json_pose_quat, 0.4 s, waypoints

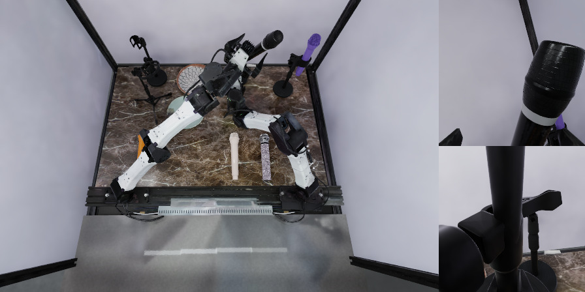R 526 -88 192, 100 -1 0, -1 -99 -12, 16. L 413 -134 482, 72 -63 28, -57 -77 -28, 92. Camera -144 -14 1034, 35 -1 -94, -1 -100 1
{"right": {"position": [0.526, -0.088, 0.192], "rotation": [0.039, -0.705, 0.045, -0.706], "gripper": 0.016}, "left": {"position": [0.413, -0.134, 0.482], "rotation": [0.169, 0.523, -0.293, 0.783], "gripper": 0.092}}

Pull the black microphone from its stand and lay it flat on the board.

{"right": {"position": [0.526, -0.088, 0.188], "rotation": [0.034, -0.708, 0.043, -0.704], "gripper": 0.000}, "left": {"position": [0.421, -0.147, 0.452], "rotation": [0.157, 0.535, -0.310, 0.770], "gripper": 0.093}}
